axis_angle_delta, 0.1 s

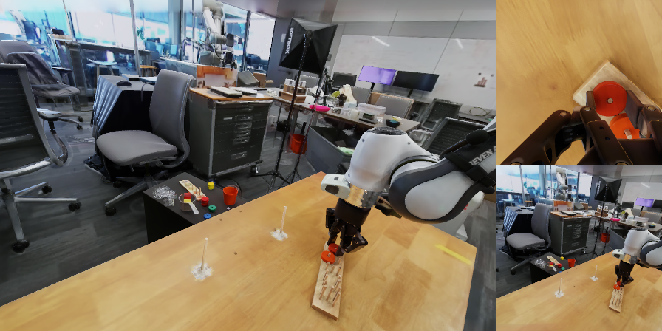R 606 -20 26, 0 -1 -100, -92 39 -1, 36. Camera 447 486 466, 67 -59 -44, -61 -78 12

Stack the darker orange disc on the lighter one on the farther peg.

position: -0.3 -0.1 0.2; rotation: -0.25 0.96 0.11 0.1; gripper: 0.0
